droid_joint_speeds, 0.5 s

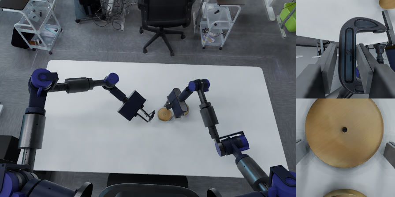R joints 138 -86 -96 -57 30 103 -86, 515 -109 21, -12 33 -94, 94 34 0, 90. L joints -6 69 -147 72 -1 51 -68, 430 22 114, -43 -76 -49, 83 -54 11, 23. Camera 17 15 1236, 44 1 -90, 5 -100 1

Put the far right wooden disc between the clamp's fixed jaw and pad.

[0.01, 0.02, 0.02, -0.06, 0.01, 0.08, 0.01, 0.00, 0.00, 0.00, 0.00, 0.00, 0.00, 0.00, 0.00, 1.00]
